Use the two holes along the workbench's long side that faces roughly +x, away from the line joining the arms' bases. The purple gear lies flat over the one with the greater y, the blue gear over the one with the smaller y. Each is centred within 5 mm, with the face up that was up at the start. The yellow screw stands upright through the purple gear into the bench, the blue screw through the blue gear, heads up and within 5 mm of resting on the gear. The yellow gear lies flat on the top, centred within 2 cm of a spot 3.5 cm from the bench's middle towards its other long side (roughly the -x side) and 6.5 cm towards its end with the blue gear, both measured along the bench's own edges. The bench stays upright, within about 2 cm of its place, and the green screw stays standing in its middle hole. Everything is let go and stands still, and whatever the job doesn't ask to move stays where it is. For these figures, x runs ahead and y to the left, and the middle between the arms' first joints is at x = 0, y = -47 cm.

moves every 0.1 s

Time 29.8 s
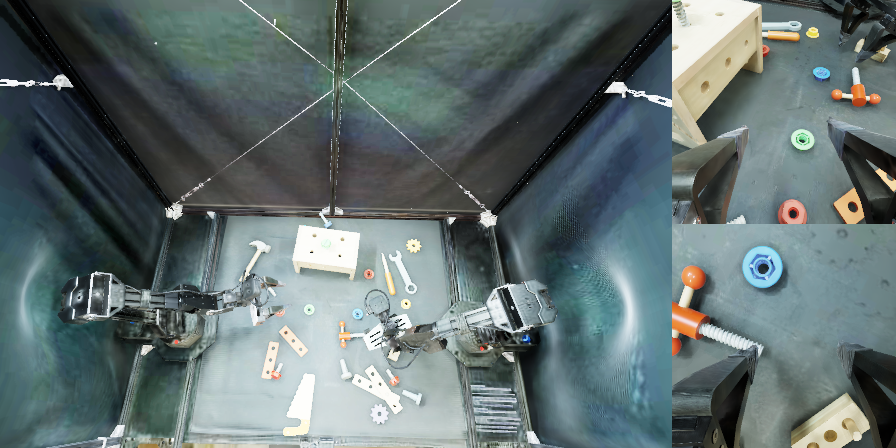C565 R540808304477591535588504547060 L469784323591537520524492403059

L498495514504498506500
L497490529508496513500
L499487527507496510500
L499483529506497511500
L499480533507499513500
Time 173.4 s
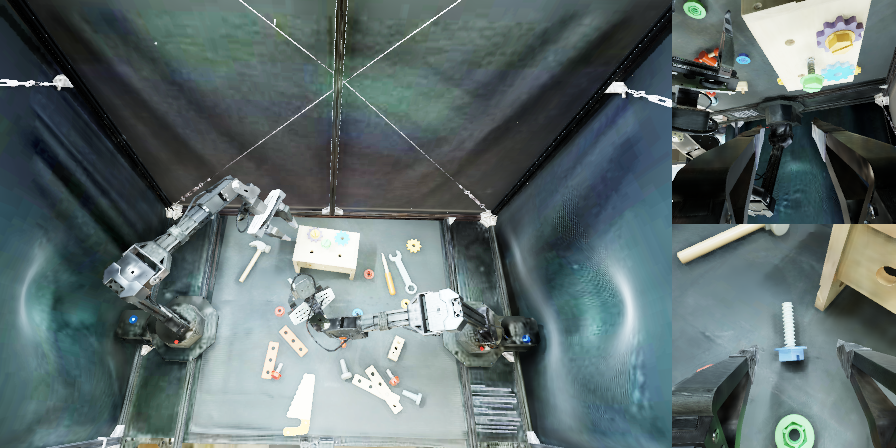C565 R476802334453557568582500557056 L475752362564573475538498593036

R494512501500496501483
R495516500500496500490
R498517502
R500512504
R500509504
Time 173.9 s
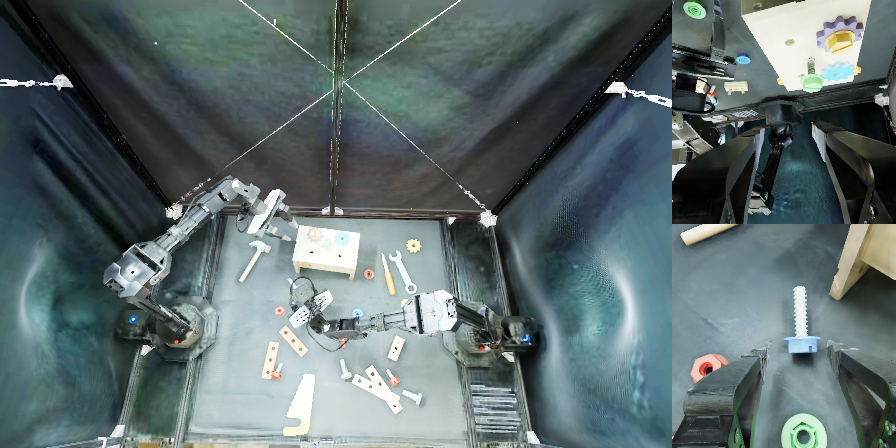C565 R475808332450557565580500560043 L475752362564573475538498593036

R501509504
R501507504
R501506505
R501506505
R500504505
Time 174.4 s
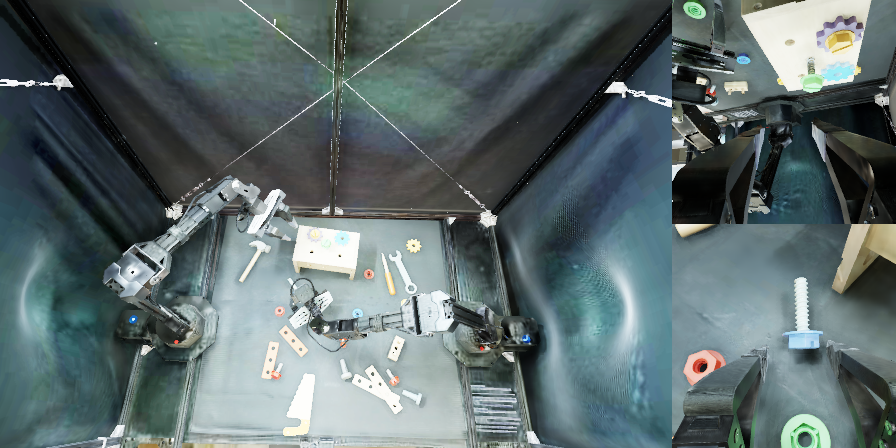C565 R475811332450557565580500561043 L475752362564573475538498593036

R501504505
R501504504
R501504505
R501504505
R501504505
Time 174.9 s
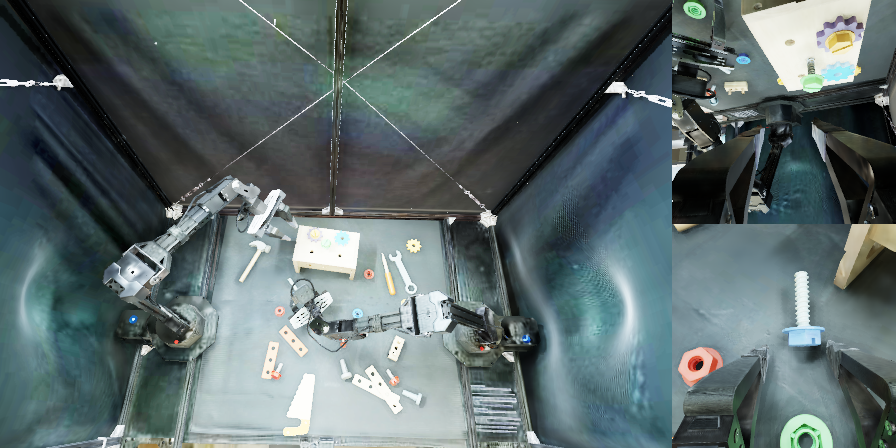C565 R475813332450557565580500561043 L475752362564573475538498593036

R501504505
R500502504
R501501505
R501499505
R501500505
R500499504
R500499504
R501499505
R501499505
R501499505
R501499505
R500499504
R501499505
R501499505
R501499505
R501499505
R501499505
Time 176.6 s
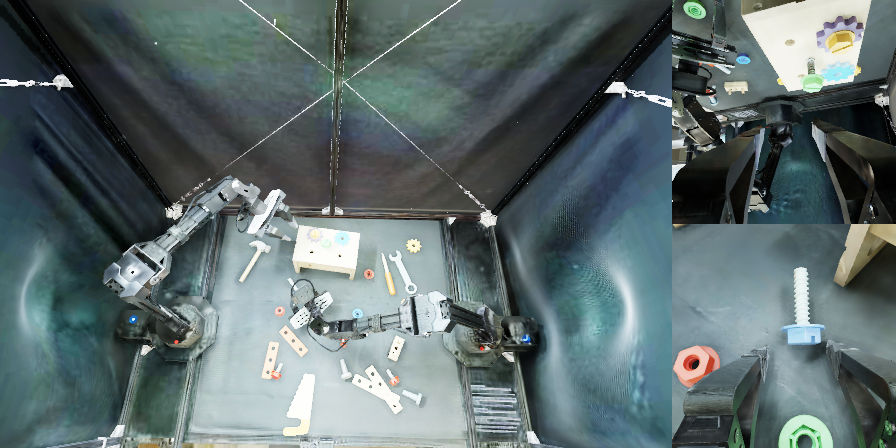C565 R475814333450557565580500560043 L475752362564573475538498593036

R500499504
R499499502
hold
hold
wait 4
R500499500500500500469
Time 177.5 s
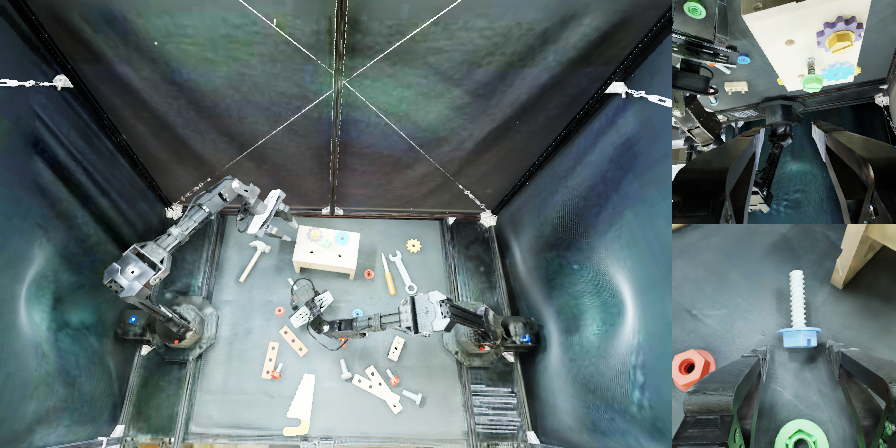C565 R475814333451557566580500560037 L475752362564573475538498593036

R500499500500500500469
R499499499500500500482
R500499500500500500490
R499499500500501501490
R499499499500500500490
R500482499499501500490
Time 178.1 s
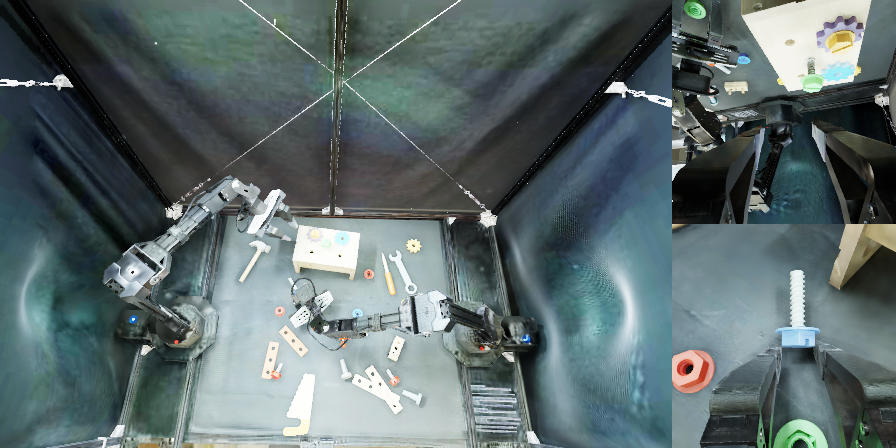C565 R475814334451557566580499560023 L475752362564573475538498593036

R501465498
R510448495491505503490
R518437491484509506490
R526436492480511506490
R531440495479511505490
